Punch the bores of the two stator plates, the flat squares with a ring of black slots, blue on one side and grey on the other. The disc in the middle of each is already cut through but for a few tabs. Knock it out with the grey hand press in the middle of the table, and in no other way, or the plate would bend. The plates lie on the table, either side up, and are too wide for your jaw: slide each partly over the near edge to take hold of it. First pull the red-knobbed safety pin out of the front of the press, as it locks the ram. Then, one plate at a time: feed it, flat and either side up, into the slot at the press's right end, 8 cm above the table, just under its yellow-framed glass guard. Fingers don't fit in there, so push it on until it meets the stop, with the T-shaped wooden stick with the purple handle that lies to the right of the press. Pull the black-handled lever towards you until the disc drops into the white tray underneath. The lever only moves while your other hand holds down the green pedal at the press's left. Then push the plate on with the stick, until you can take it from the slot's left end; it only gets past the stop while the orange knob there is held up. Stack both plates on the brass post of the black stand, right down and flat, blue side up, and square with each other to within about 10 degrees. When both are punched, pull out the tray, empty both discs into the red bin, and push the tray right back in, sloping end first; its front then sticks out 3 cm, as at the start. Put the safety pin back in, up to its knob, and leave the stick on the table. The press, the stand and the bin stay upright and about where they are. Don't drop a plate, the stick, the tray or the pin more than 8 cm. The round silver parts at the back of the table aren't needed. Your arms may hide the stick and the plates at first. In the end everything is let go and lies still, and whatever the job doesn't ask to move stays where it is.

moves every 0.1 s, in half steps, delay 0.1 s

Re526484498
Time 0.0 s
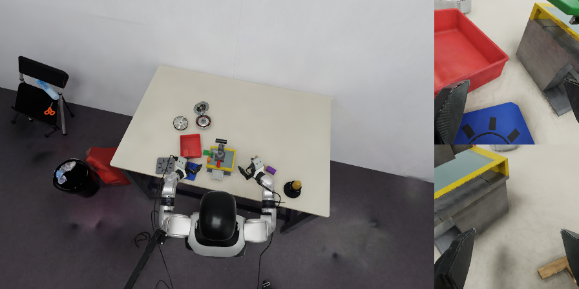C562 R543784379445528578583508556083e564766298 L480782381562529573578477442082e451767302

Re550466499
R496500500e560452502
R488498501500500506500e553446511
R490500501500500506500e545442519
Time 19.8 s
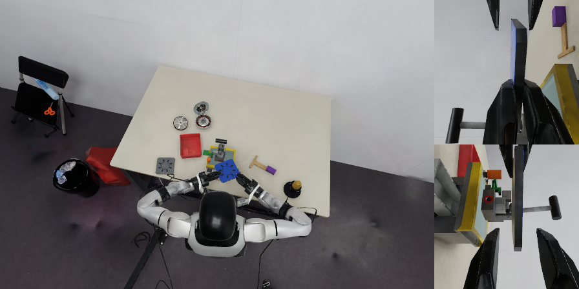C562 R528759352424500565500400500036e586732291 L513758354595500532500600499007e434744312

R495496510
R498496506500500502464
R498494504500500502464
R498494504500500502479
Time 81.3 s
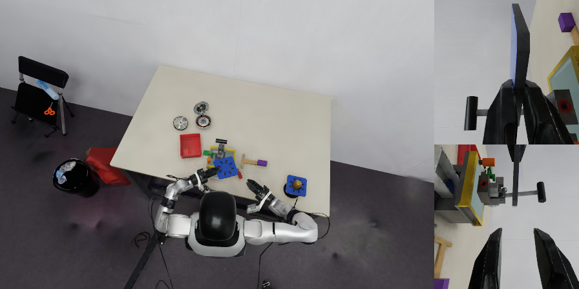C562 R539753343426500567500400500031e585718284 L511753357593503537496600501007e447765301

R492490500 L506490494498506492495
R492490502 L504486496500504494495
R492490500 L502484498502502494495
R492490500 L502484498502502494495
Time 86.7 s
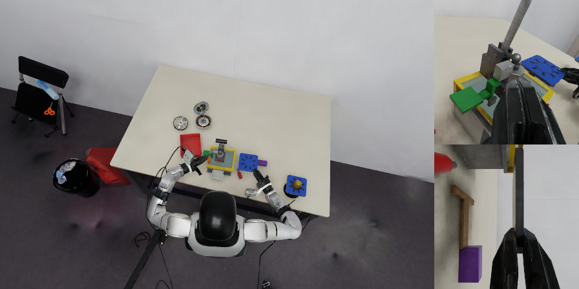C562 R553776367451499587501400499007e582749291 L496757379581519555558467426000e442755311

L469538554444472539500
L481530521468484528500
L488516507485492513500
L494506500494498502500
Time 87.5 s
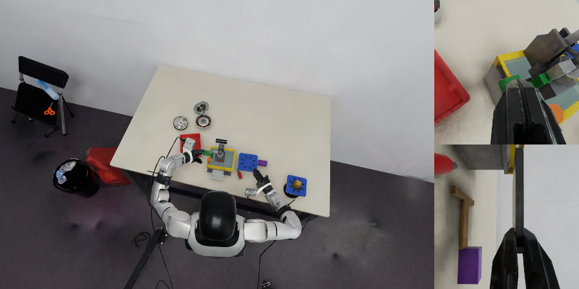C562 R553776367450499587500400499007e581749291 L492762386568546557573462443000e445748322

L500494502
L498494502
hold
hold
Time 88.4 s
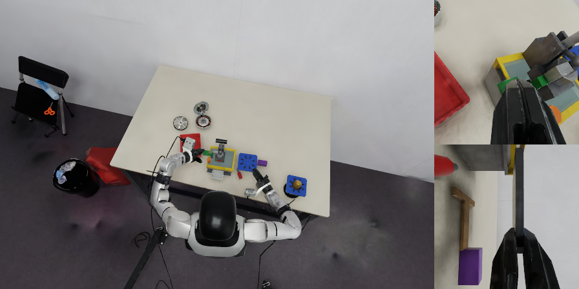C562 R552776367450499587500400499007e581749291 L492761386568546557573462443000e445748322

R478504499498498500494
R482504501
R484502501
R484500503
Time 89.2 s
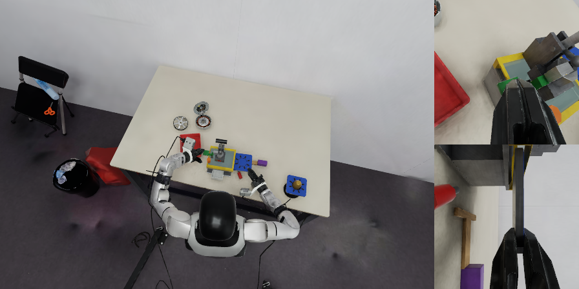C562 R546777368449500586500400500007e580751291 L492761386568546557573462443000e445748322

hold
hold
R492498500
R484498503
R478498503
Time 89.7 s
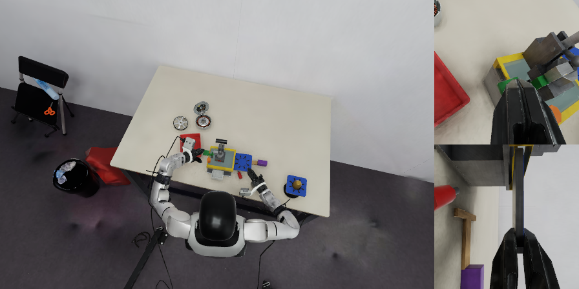C562 R545777368450500586500400500007e580751292 L492761386568546557573462443000e445748322

R476500503
R472500504
R468500504
R464498504502502500494
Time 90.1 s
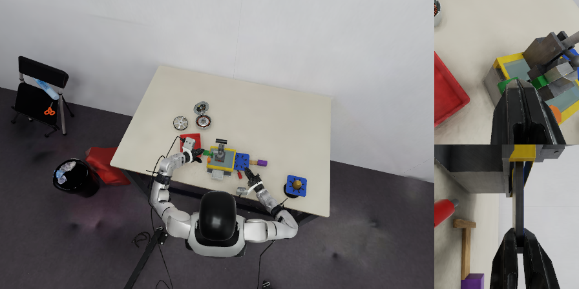C562 R541777369450500587501400500007e579753292 L492761386568546557573462443000e445748322

R460498504
R458498505
R460500504
R464500504
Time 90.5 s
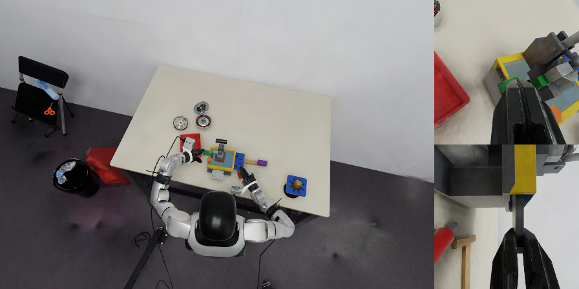C562 R535777370451499587501400500007e577756293 L492761386568546557573462443000e445748322

R470498502500500500494
R480498501
R490498499
R494498498500498500516
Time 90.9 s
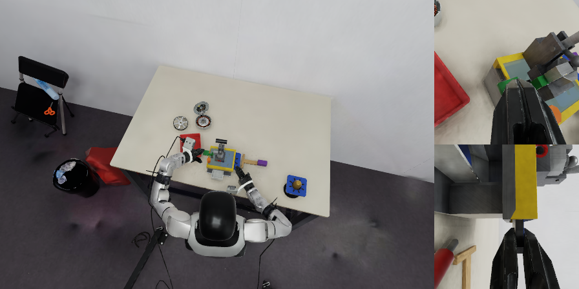C562 R531777371452499588501400500007e575758294 L492761386568546557573462443000e445748322

R494498498500498500516
R494500498500498500511
R498502496
R498502496
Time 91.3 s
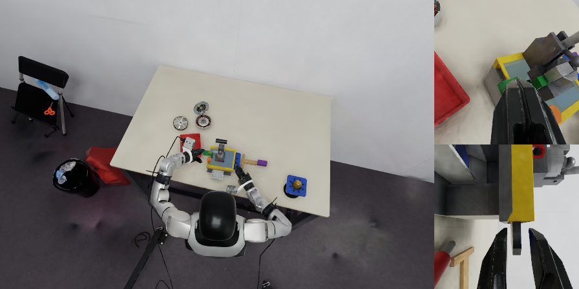C562 R530776371452499587501400499021e575758295 L492761386568546557573462443000e445748322

R498502496
R500504498
R513506477
R523508456
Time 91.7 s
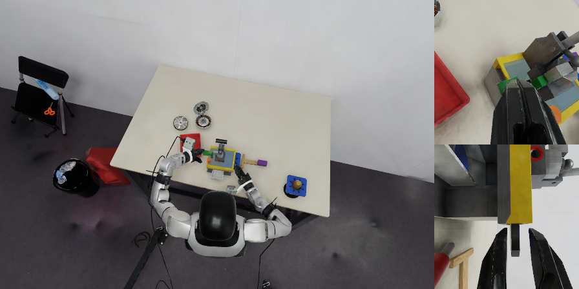C562 R531777370451499587501400500021e576757293 L492761386568546557573462443000e445748322

R533502444493502508505
R537492446489502519505
R532490472475504544515
R524490499460506565513
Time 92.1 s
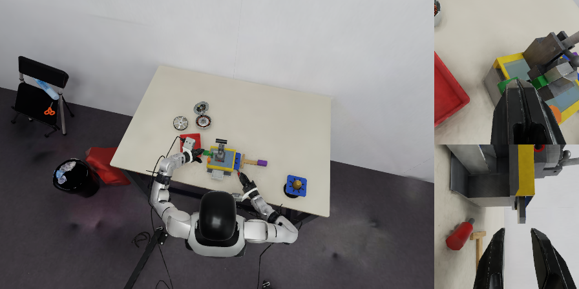C562 R537778360452503588509401508031e579754287 L492761386568546557573462443000e445748322

R523494515449508581520
R529500516441510586514
R531498518439510590521
R533494522439512590515
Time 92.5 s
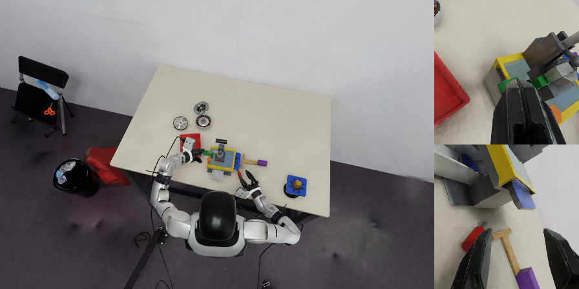C562 R540779361453509588548419534053e580752286 L492761386568546557573462443000e445748322

R548494531439520588517
R565494542439530586510
R590498557442550574506
R610504567442566562500
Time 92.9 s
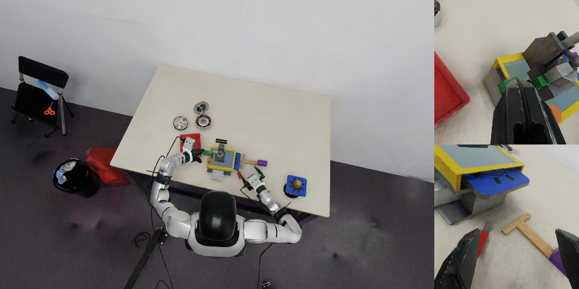C562 R549779368460521589587476544073e581749288 L492761386568546557573462443000e445748322

R604508558448582541500
R591510547454592527500
R562510526465580512500
R545510517472564506500
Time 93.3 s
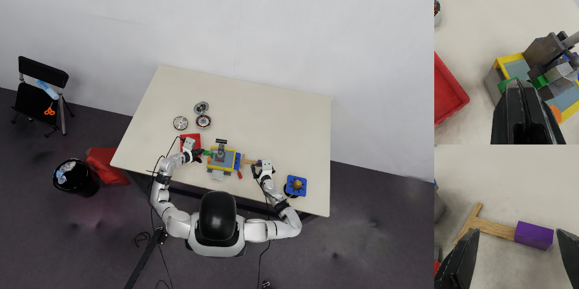C562 R564780378501542591600501499074e581748294 L492761386568546557573462443000e445748322

R530506506484538501500
R518500503492518500500
R514496501498508500500
R508492504
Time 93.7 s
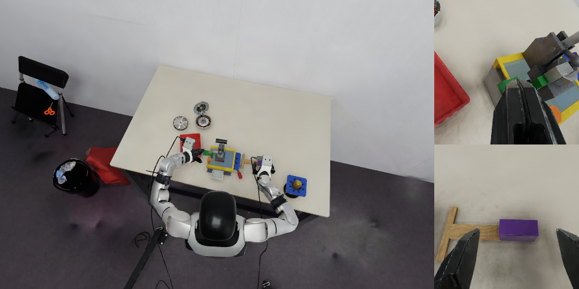C562 R567781378514550586599500484074e579750298 L492761386568546557573462443000e445748322

R506490506
R506490506
R504492506
R504496504
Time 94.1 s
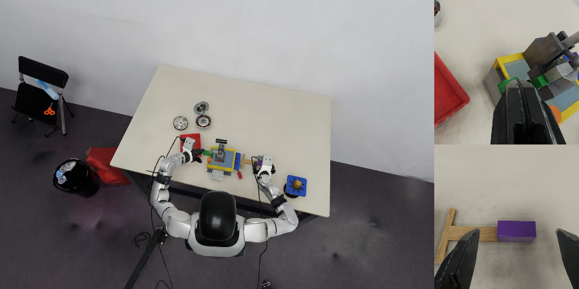C562 R567781378515549586598500483074e579749298 L492761386568546557573462443000e445748322

R502498502
hold
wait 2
R500518508
R501536518
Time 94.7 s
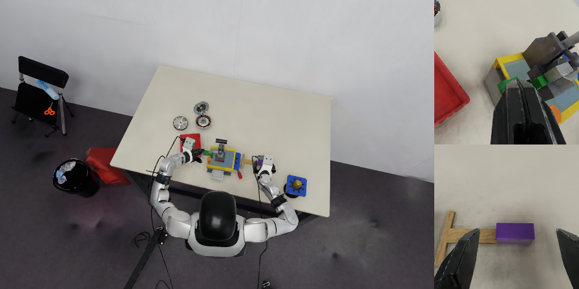C562 R568781379516549586598501481074e578750299 L492761386568546557573462443000e445748322

R506554526
R510560529500502498500
R509552523
R509538517
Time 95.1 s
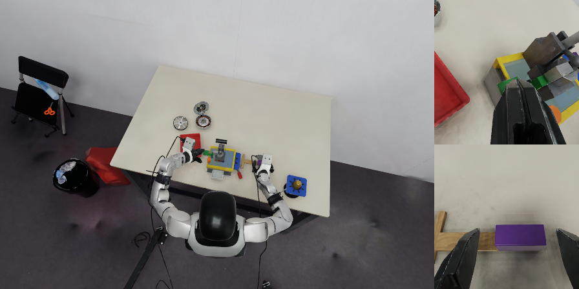C562 R568790384516550585598503480074e575754302 L492761386568546557573462443000e445748322

R506520508
R502508502
R498502500502498496460
R498502500502498496460
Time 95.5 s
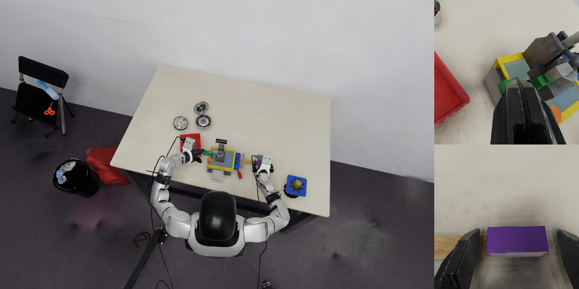C562 R569793385517550585598502479067e573755304 L492761386568546557573462443000e445748322

R498502500500498498460
R498504498500498498460
R498504498498498498460
R498504498498498498460
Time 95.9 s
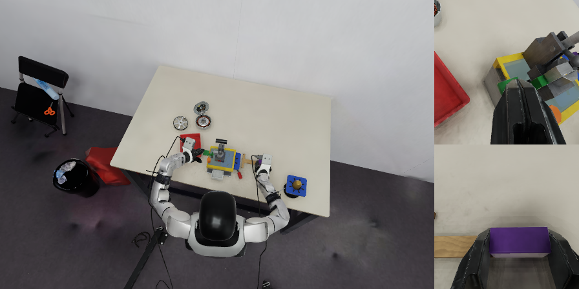C562 R569792385517548586598502480050e573755303 L492761386568546557573462443000e445748322

R502480498
R506456496
R499436484
R495422478
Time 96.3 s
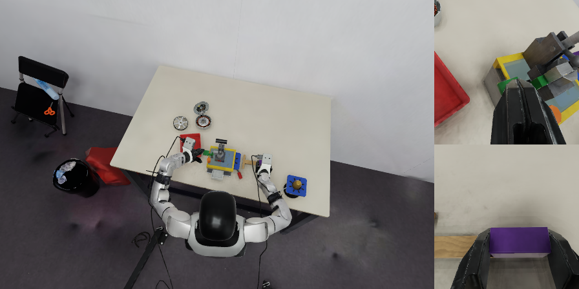C562 R570788383517550585598498482050e576752302 L492761386568546557573462443000e445748322

R486422461504498504490
R479426445502498504490
R471442458504498506490
R467458478504498506490
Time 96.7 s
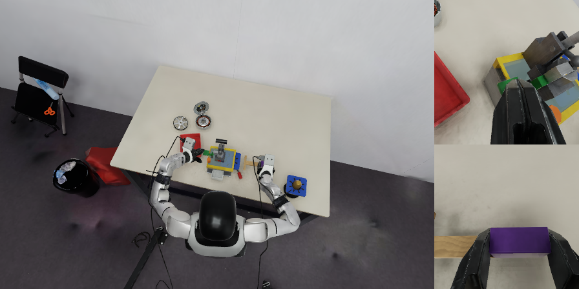C562 R569778376516550585598498482050e581748297 L492761386568546557573462443000e445748322

R480478495
R496488498
R502490502
R502490504
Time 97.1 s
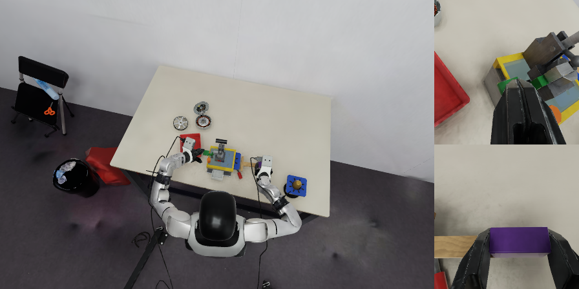C562 R565775374515550586599499484050e582747296 L492761386569546557573462443000e445748322

R504490504
R502490504
R502492504
R502494502
hold
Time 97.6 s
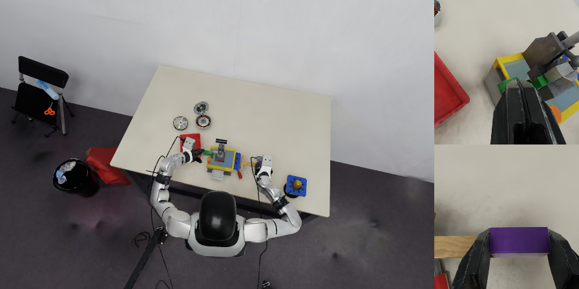C562 R565774374515549586599500483050e581746296 L492761386569546557573462443000e445748322

hold
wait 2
R490500503
R478500503
R470500504
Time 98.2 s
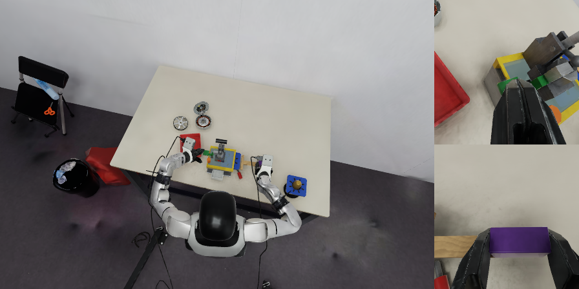C562 R564773375515548586598501482050e581747297 L492761386569546557573462443000e445748322

R466504502
R466506502
R464506502498500500490
R464506502
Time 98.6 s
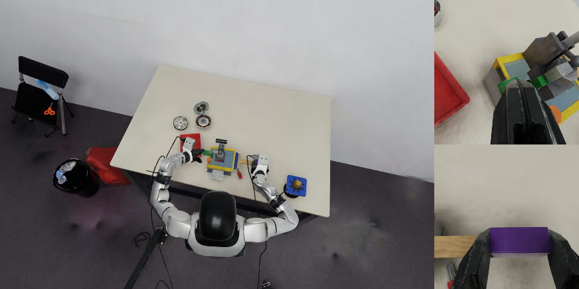C562 R560772376516548586598501481050e579749300 L492761386569546557573462443000e445748322

R464506502
R466506502 L508520500
R466506502 L514540497
R468504504 L510546499
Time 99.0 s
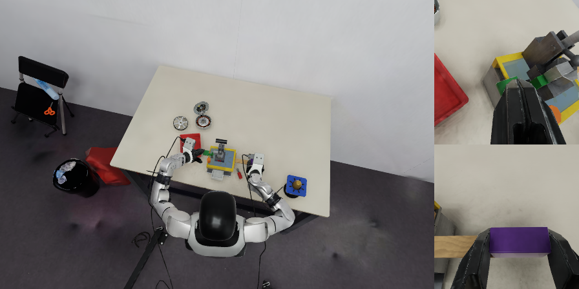C562 R554773377517548586598501480050e576751303 L493764386569545556572461443000e445749322

R468504504 L504538500
R470504504 L500530502
R470504504 L498534500
R480504501 L498530498
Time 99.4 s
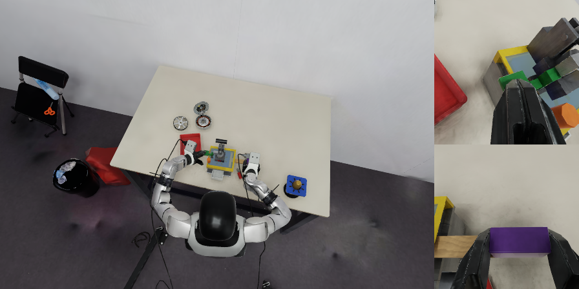C562 R550772377518548586598501479050e574753306 L493768386569544557572462442000e445751320

R486504501 L500522496
R486514499503494512490 L500516496
R488522499503494524490 L500516496
R490528501506494534490 L500516494
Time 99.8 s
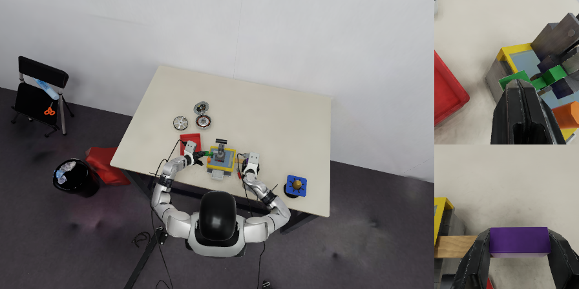C562 R550774377517548586598503478050e574753305 L493769386569544557572462442000e445752320

R492528500508494536490 L500516496
R490516503507494524490 L502514496
R490504503505496512490 L502510496
R490500503502498504526 L502506496
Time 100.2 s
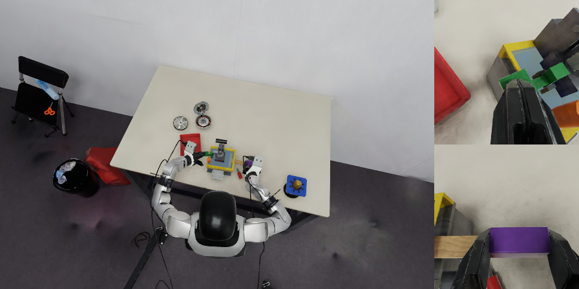C562 R550778377508548587596520480050e574756301 L493770386569545557573462443000e445752320

R490500501502498502526 L502506496
R492500500500498502521 L502506496
R494502500 L502504496
R494502498 L502504496
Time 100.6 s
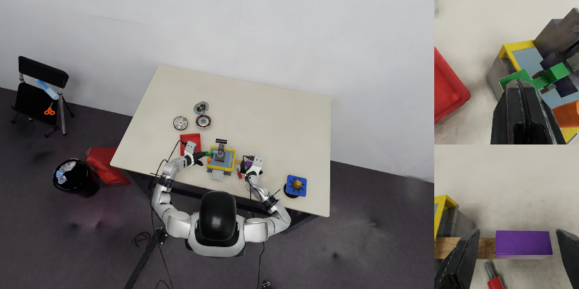C562 R549778378507548588596522481074e574756301 L493770386569544558573462443000e445752320

R496502498 L502504498
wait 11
R503488486500498504500
R508476471502498508500
R506462466506498508500
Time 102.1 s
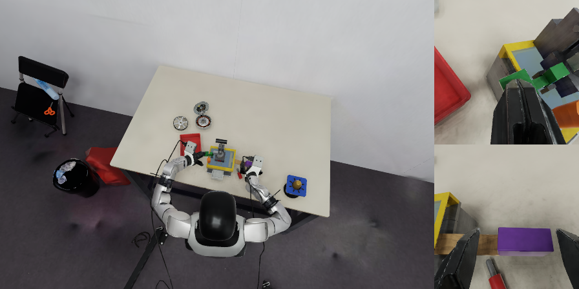C562 R549777376506548588596522482074e575756300 L493770386569544558573462443000e445752320

R498452468510496505500
R473444488521494489500
R454440505530494474500
R427426519542496463500
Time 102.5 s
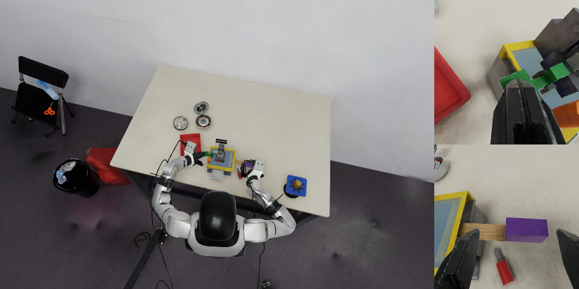C562 R545768372503538592597521488074e575754299 L493770386569544558573462443000e445752320

R411416521544498459500
R401410522544502467500
R403414522540506473500
R407420524543510479500
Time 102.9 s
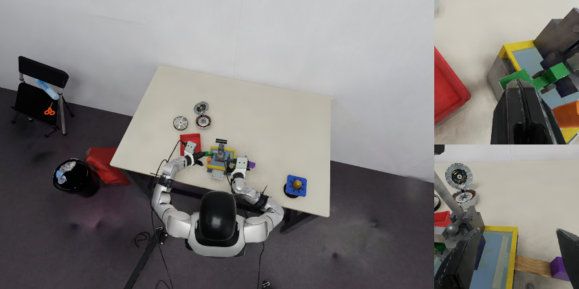C562 R528753376504514599600508495074e566757310 L493770386569544558573462443000e445752320

R409420524549514483500
R432434528545514487500e414502535
R454444533541512489500e433500522
R485462545528508492500
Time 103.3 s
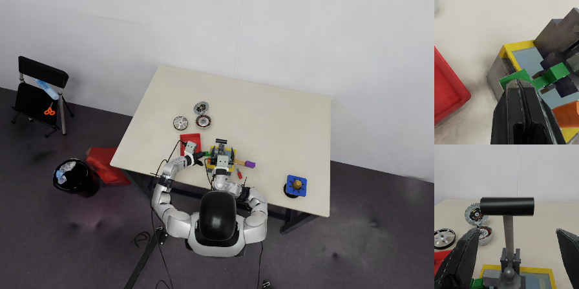C562 R512739381511485598599501489074e550757321 L493770386569544558573462443000e445752320

R499468556516506497500
R505480548506502500500
R508486540
R503490520
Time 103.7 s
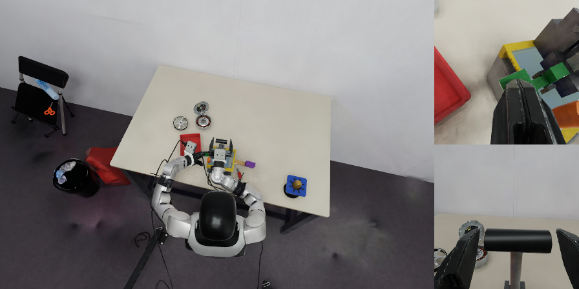C562 R512736390512479597599499487074e546755323 L493770386569544558573462443000e445752320

R503492510
R498492502502500502460
R498492502502500502460
R498492500502500502460
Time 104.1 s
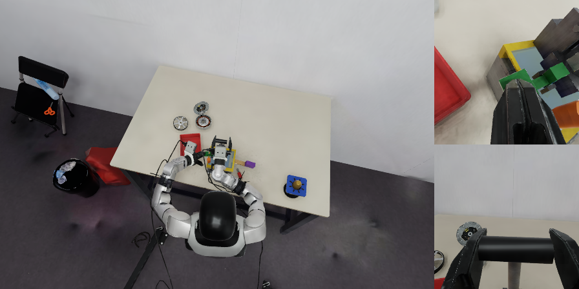C562 R512736391512479597599499488057e546754324 L493770386569544558573462443000e445752320

R500492500502502502460
R502492500502502502460
R502492500502502502460
R499494486512500499490
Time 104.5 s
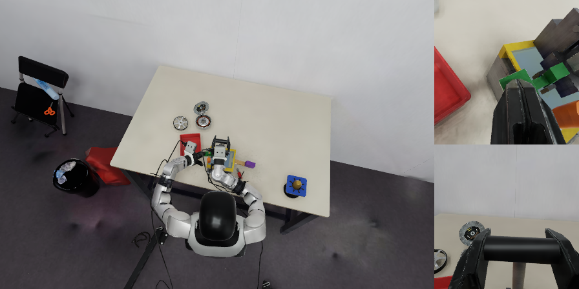C562 R512736391511479597599499488053e546755324 L493770386569544558573462443000e445752320

R496496472522502499490
R492498460530500498490
R489502457530500498490
R489508459530498500490
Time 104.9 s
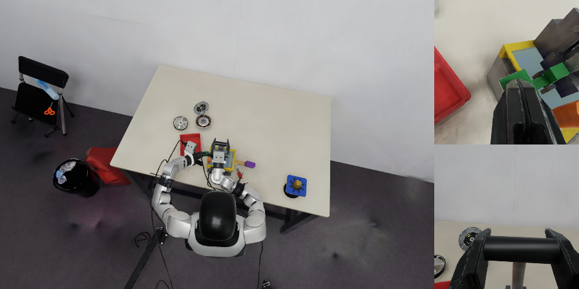C562 R511736387512467594599498487053e546757322 L493770386569544558573462443000e445752320

R489512459530498500490
R490514463528498500490
R490518465526498500490
R493514476516498501490
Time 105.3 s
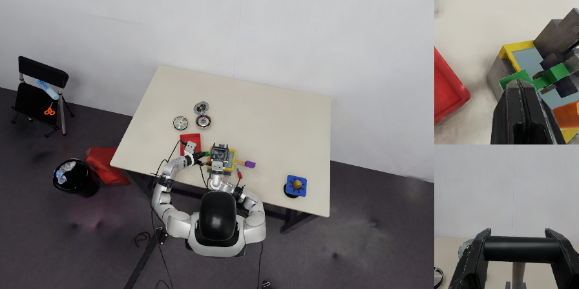C562 R510737381512451586599498486053e546760319 L493770386569544558573462443000e445752320

R493510484506496502490
R495508490e497512488
R496508492e497512488
R498500504490496505490
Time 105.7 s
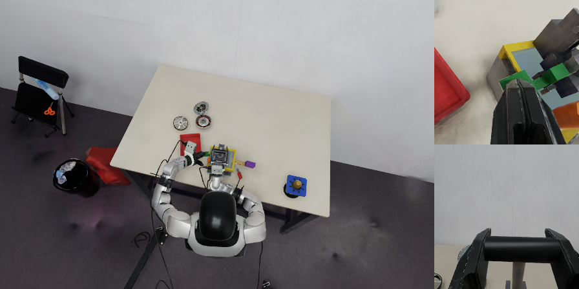C562 R510738380511448585599498486052e546760319 L493770386569544558573462442000e445752320

R499492518480496505490
R502486532470496506490
R504482540466498506490
R506486540468498504490
